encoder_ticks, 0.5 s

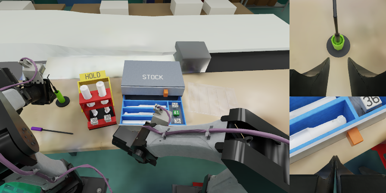R joints 67 92 46 -42 56 88, 208 -48 51, 77 -30 -56, -37 -93 -1, 0. L joints 43 84 47 -4 33 26, 327 427 108, 83 3 -56, 3 -100 -1, 31. Camera -69 -6 628, 64 3 -77, 7 -100 2
2809,3092,2568,1571,2686,3054,0,2536,3008,2586,1998,2423,2348,31

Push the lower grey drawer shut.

2810,3093,2565,1568,2701,3055,0,2536,3008,2586,1998,2423,2348,32
